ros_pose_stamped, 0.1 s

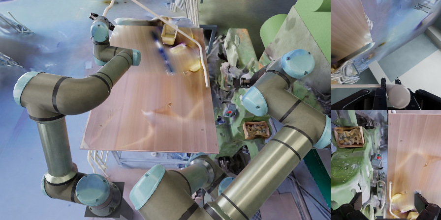R 374 -337 462, 48 1 -88, 0 100 1, 88. L 852 360 445, 91 23 -36, 1 83 56, 18. Camera -167 2 1084, 56 0 -83, 3 -100 2
right_pose: {position: {x: 0.3741, y: -0.3368, z: 0.4619}, orientation: {x: 0.001, y: 0.969, z: 0.003, w: 0.248}}
right_gripper: {position: 0.0876}
left_pose: {position: {x: 0.8523, y: 0.3605, z: 0.4448}, orientation: {x: 0.162, y: 0.807, z: 0.245, w: 0.512}}
left_gripper: {position: 0.0178}

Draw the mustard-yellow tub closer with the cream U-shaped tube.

left_pose: {position: {x: 0.8689, y: 0.3614, z: 0.4439}, orientation: {x: 0.163, y: 0.807, z: 0.246, w: 0.511}}
left_gripper: {position: 0.0000}
